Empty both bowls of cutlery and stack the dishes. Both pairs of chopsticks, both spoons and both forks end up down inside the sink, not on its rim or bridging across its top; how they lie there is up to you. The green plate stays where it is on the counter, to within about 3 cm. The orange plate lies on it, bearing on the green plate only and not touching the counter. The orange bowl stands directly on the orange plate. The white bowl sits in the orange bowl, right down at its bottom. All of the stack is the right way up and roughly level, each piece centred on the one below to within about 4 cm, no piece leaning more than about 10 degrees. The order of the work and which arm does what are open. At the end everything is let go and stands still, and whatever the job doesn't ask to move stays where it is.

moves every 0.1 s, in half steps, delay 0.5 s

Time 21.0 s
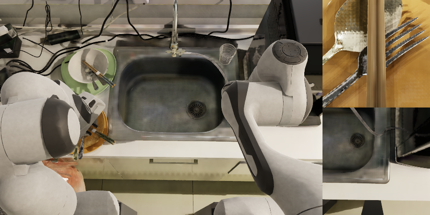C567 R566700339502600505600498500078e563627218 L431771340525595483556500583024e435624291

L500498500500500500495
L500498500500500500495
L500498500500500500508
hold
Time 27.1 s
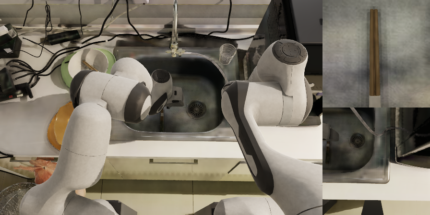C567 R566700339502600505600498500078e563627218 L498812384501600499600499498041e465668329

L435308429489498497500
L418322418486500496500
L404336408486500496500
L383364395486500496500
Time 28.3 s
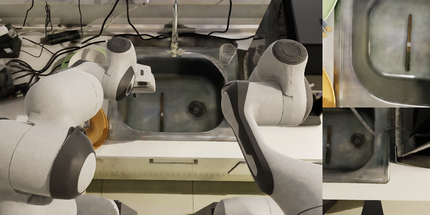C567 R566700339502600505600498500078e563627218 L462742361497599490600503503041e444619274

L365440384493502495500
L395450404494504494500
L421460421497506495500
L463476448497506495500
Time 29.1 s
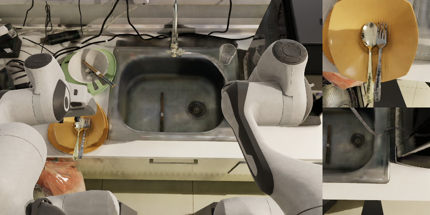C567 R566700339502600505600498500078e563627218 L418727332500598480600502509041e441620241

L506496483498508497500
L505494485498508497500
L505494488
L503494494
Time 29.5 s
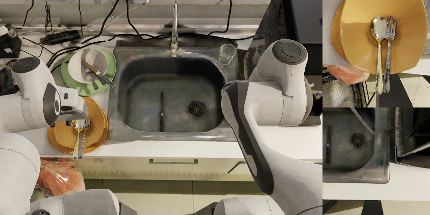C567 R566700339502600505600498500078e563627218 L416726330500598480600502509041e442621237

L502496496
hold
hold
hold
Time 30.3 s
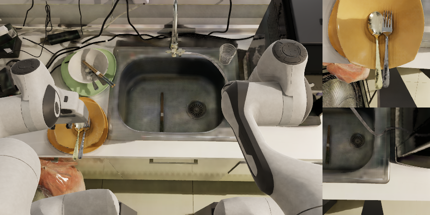C567 R566700339502600505600498500078e563627218 L417725328501598479600500505041e442621234

L502502503
L502502503
L504530511
L504556519
L507598531502498499500
L509632539
L510652545
L512662549496498498500
L512658549
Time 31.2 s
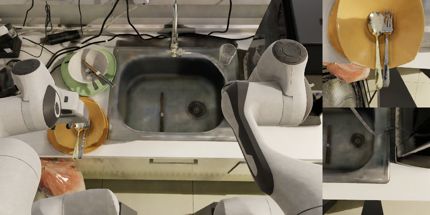C567 R566700339502600505600498500078e563627218 L417727328501598479600500505041e442621237

L513654546
L511628535
L507602528
L505578520
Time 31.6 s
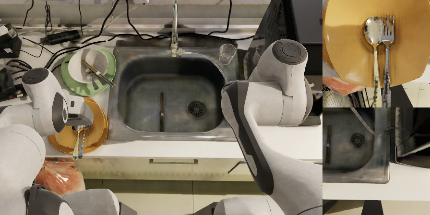C567 R566700339502600505600498500078e563627218 L418744332501598482600500505041e439619253

L503560517
L504546514
L504540514
L505536513
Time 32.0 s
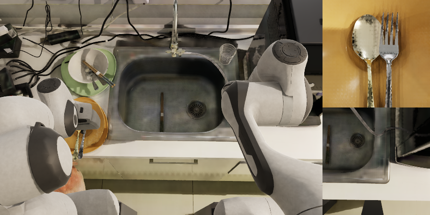C567 R566700339502600505600498500078e563627218 L419764335502598481600499505041e435619276

L505534513
L504528514
L504522514
L503516517
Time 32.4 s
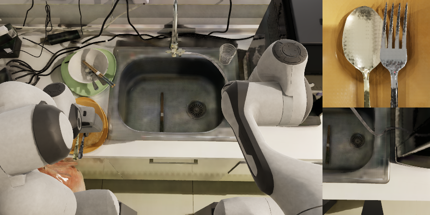C567 R566700339502600505600498500078e563627218 L419771334502598480600499505041e433622286

L503514517
L503512517
L503512517
L504512514
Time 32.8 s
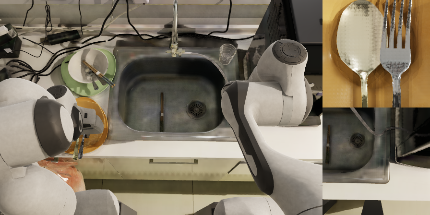C567 R566700339502600505600498500078e563627218 L419773334502598480600499505041e432623289

L503510510
L500508504
hold
hold
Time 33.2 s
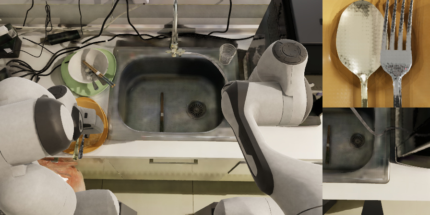C567 R566700339502600505600498500078e563627218 L419774335502598480600499505041e432624290

L496496498
L496494498
L499494498
L500494500
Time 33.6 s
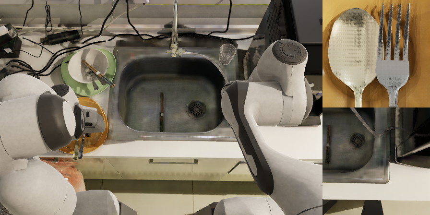C567 R566700339502600505600498500078e563627218 L420775336502598480600499505041e432625293

L502494499
L502494499
L500494500
L499494498
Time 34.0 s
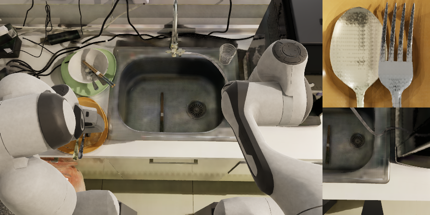C567 R566700339502600505600498500078e563627218 L419776336502598480600499506041e432625293

L499494498501502502495
L499494498501502502495
L501496497501502502491
L501496497501502502491
L500498496500502500491
L500500493500502500492
L500500493500502500491
L500500493500502500494
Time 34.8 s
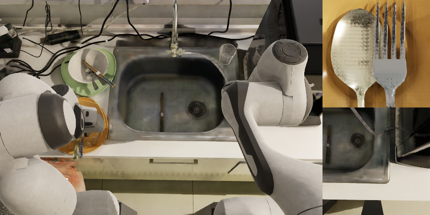C567 R566700339502600505600498500078e563627218 L419775337502598481600499506033e432625293

L500502496500500500495
L499502498500500500495
L497502499500500500495
L497502499500500500506
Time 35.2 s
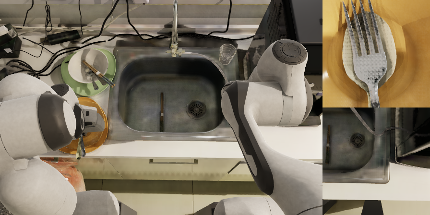C567 R566700339502600505600498500078e563627218 L419775337502598481600499505009e433625292

L497502499
L497502499
L497502499
L498476508
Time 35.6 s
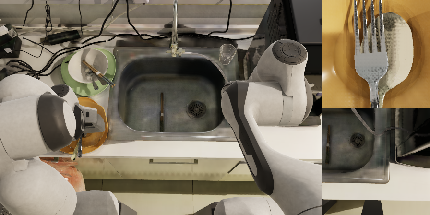C567 R566700339502600505600498500078e563627218 L420775336501598481600500505008e433625292

L497452515
L496410544520500498500
L495374570538500494500
L522360594551500491500
L554360600554502489500
L609404587539506491500
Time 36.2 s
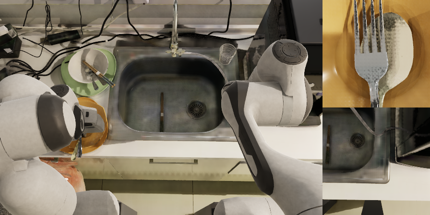C567 R566700339502600505600498500078e563627218 L419774336501598481600500505008e433624289

L654450572520510495500
L682488562506510499500
L692510564499506498500
L689516570496506500500
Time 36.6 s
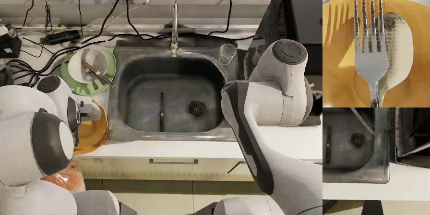C567 R566700339502600505600498500078e563627218 L419757349503600502600497506008e435620278

L684522580494506501500
L681536584492506502500
L679548585489506502500
L669582582489506502500
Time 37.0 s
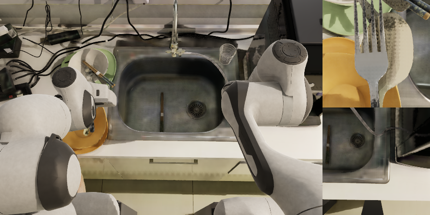C567 R566700339502600505600498500078e563627218 L442749357503599511600497501008e440618272

L655614579489504502500
L623654572489504502500
L597684566491502501500
L573702562493502500500
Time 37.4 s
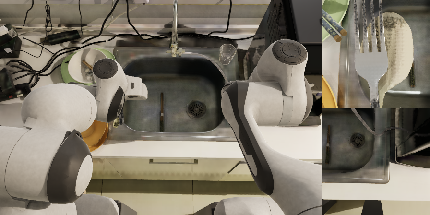C567 R566700339502600505600498500078e563627218 L467750366501599512600499498008e445621281

L559710558494502501500
L566708557
L574702556
L591694556
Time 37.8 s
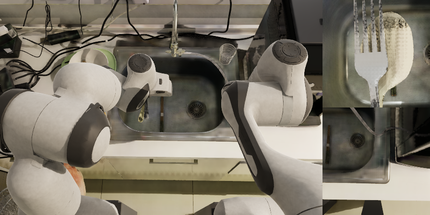C567 R566700339502600505600498500078e563627218 L487765373500600509600500496008e452631300

L601690554
L598678552
L588670548
L563640540
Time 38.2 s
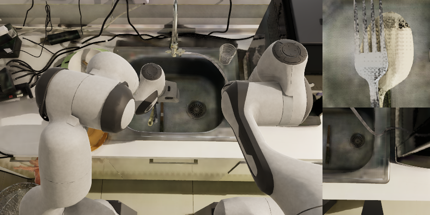C567 R566700339502600505600498500078e563627218 L493792378501600505600499496008e461649319

L540614532
L523576524
L516544519
L514524515
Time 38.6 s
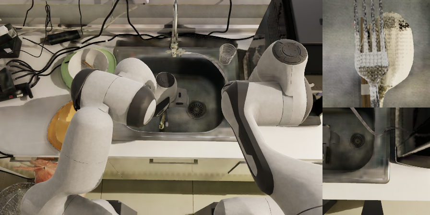C567 R566700339502600505600498500078e563627218 L506816382500600505600500495008e470670328

L514514513
L514514508
L513516506
L511518503
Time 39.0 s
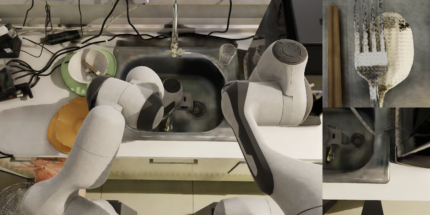C567 R566700339502600505600498500078e563627218 L509828385500600505600500494008e474683331

L509516499
L504514500
L500508500
L499500503
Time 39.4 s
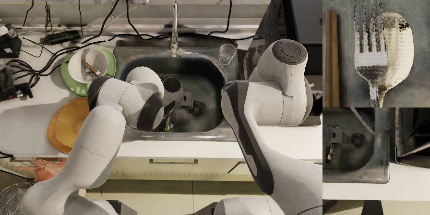C567 R566700339502600505600498500078e563627218 L509828386500600506600500494008e475685331

L497496502
L497494502
L497494499
L499496498
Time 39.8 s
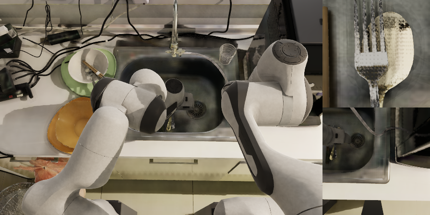C567 R566700339502600505600498500078e563627218 L511830386500600506600500495008e476687331

L498496497
L499496498
L499496498
L499496498
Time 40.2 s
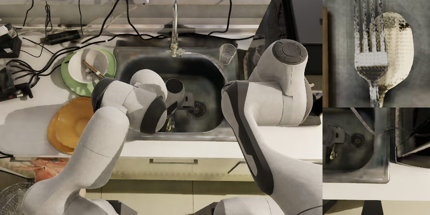C567 R566700339502600505600498500078e563627218 L511831386500600506600501495008e477687331

L498468497500502500523
L495442496500500500523
L476400486496500500515
L454366473493500500500
L427340459490500499500
L410326446487500498500
L404318435486496496500
L409316431486492496500
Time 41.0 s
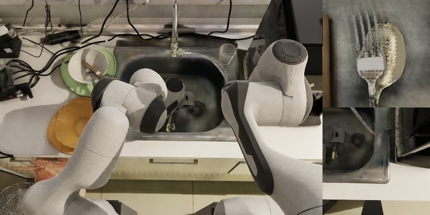C567 R566700339502600505600498500078e563627218 L511826388500600507600501495032e475682330

L422316430489488497500
L432316431489486497500
L438316437491482496500
L438316441492482498500
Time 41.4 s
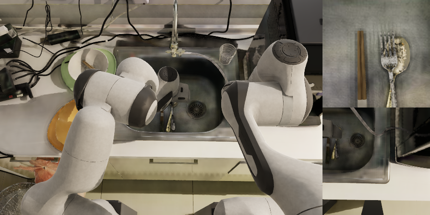C567 R566700339502600505600498500078e563627218 L501804386500600503600500496029e467663326

L425322458492478498500
L414328472492474498500
L399344497491470496500
L388358519491466496500
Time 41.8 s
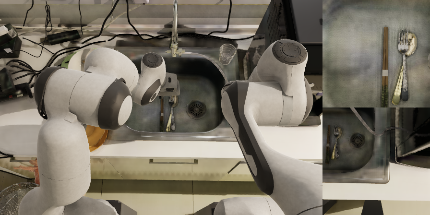C567 R566700339502600505600498500078e563627218 L490778380502600496600498504029e455641314

L379378543491462496500
L373394565488460495500
L372406582486460496500
L371412592485460495500
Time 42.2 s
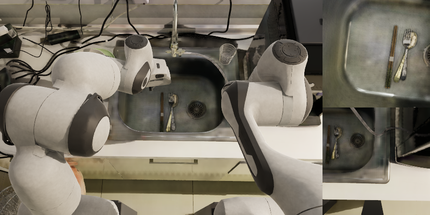C567 R566700339502600505600498500078e563627218 L479751377504599491599497516029e447627296

L372416598485458495500
L375422603484456496500
L379428606484456496500
L380434607483456498500
